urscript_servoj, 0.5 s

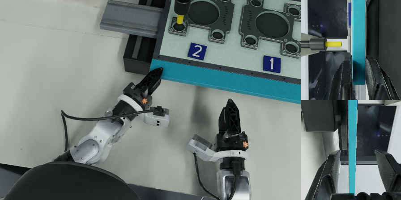R joints 3 -26 3 -27 -63 3 8, 323 -167 120, 98 18 0, 0 1 100, 45. L joints -28 16 -35 -3 71 17 -9, 378 -8 113, 90 -44 -1, -1 1 -100, 14. Camera 70 -55 682, 39 9 -92, 21 -98 0
servoj([0.0606, -0.4557, 0.0604, -0.4743, -1.1070, 0.0514, 0.1317]) # right
rq_move(120) # right
servoj([-0.4907, 0.2711, -0.6071, -0.0607, 1.2398, 0.2894, -0.1618]) # left
rq_move(214) # left

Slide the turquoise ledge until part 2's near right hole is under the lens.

servoj([0.0745, -0.4461, 0.0839, -0.4891, -1.1225, 0.0534, 0.1408]) # right
rq_move(119) # right
servoj([-0.4731, 0.3433, -0.5505, -0.0962, 1.1855, 0.2424, -0.1630]) # left
rq_move(246) # left
